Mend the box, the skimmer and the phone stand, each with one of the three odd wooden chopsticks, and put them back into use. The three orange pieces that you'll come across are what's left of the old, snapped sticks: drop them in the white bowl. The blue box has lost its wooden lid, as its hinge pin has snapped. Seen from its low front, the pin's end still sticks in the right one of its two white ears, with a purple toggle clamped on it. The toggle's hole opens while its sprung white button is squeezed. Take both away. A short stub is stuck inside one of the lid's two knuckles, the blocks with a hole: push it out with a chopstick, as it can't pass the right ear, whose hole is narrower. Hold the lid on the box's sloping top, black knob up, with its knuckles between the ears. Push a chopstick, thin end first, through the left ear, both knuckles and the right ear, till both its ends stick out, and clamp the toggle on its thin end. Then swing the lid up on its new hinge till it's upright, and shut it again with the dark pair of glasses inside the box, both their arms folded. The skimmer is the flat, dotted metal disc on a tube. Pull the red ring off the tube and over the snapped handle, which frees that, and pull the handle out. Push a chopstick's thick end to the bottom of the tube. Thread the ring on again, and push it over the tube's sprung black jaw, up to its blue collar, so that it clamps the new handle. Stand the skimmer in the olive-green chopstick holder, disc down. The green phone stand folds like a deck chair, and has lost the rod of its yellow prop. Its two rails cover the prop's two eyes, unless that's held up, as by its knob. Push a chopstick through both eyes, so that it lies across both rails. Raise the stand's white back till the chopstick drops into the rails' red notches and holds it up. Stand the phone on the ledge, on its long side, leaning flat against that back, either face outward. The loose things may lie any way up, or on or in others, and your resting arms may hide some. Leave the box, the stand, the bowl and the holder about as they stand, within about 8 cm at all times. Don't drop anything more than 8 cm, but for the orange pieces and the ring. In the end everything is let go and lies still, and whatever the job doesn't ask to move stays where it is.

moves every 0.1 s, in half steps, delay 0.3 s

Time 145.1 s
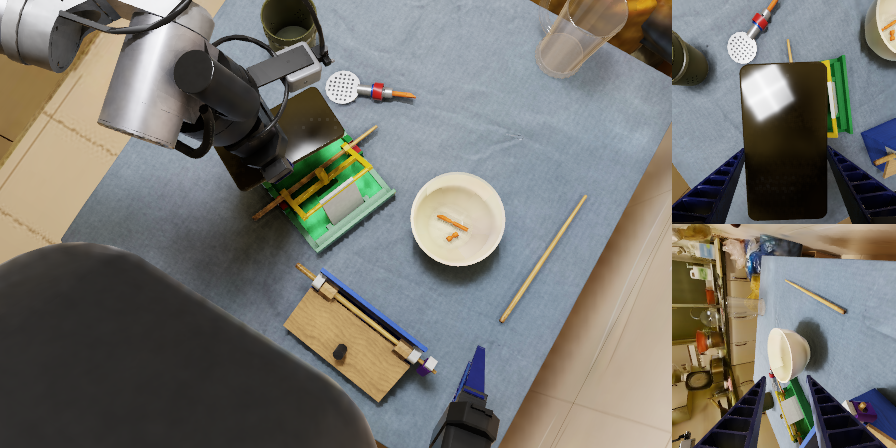C580 R545689238539547579492587452042e499619128 L484686305530595509546494411083e403605312

L548454471498532496490
L539466484499522498490
L544474489499522498490
L557474484498532496490e549510504
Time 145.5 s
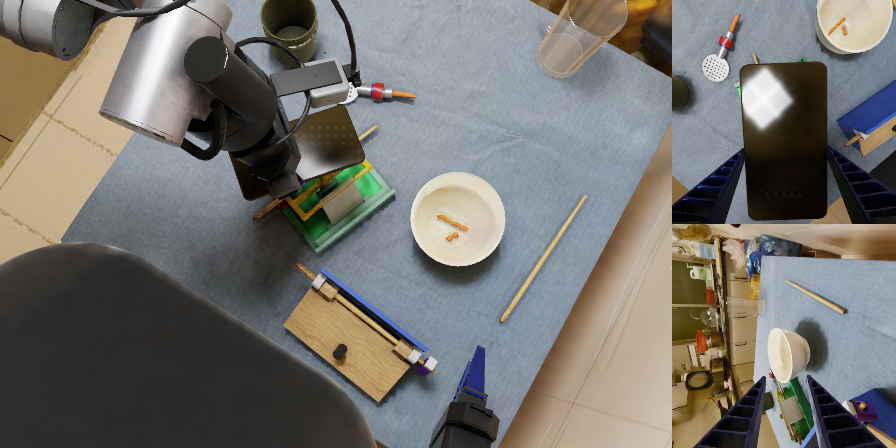C580 R545689238539547579492587452042e499619128 L491678298532595501528491405083e409603314

L571474489498534496490e560512503
L574480496496534497490
R494486528507496501488 L566488502496530497490
R487472554513492500488 L556494505498522496490
